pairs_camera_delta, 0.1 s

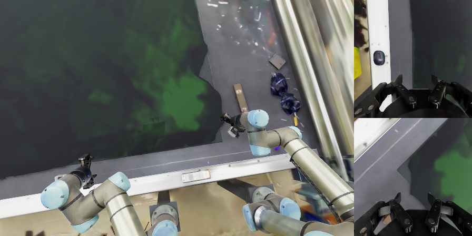R 300 33 997, -15 10 98, -78 -62 -6, 80. L -419 242 830, -11 -3 99, -12 -99 -4, 87. Camera 1057, 8 -20 -98

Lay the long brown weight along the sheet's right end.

R: position x=+50 y=-50 z=+17 rotation rx=+0.4 ry=-1.4 rz=-16.7 grip=+8 | L: grip=+1
